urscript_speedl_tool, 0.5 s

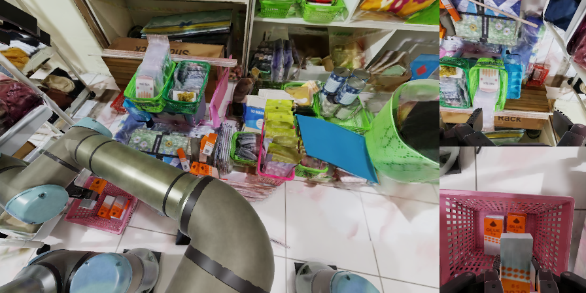R -461 597 170, 1 100 10, -99 0 17, 36. L -415 199 392, 3 84 55, -100 0 6, 87. Camera 750, -3 86 52, 100 3 0

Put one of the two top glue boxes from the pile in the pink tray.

speedl(in_tool([0.012, 0.004, -0.001, -0.01, 0.00, 0.02]), a=5) # right
rq_move(150) # right
speedl(in_tool([0.000, 0.000, 0.000, 0.00, 0.00, 0.00]), a=5) # left
rq_move(1) # left
